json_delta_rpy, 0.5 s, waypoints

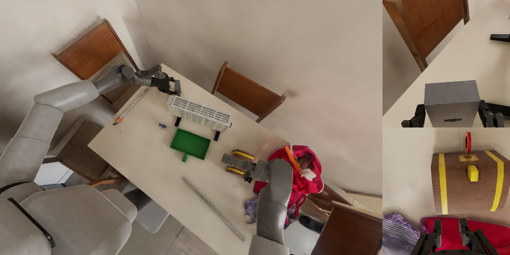R 488 -382 162, 3 -7 -100, 97 24 1, 24. L 665 178 122, 52 -74 -42, -82 -57 0, 70. Camera 353 -161 871, 22 16 -96, 58 -81 0

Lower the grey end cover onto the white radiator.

{"right": {"position": {"x": 0.0, "y": -0.2, "z": -0.1}, "rotation": {"roll": -0.1, "pitch": 0.0, "yaw": 0.0}, "grip": 0.32}, "left": {"position": {"x": 5.8, "y": -9.1, "z": -6.1}, "rotation": {"roll": -0.4, "pitch": 0.3, "yaw": 0.0}, "grip": 0.41}}
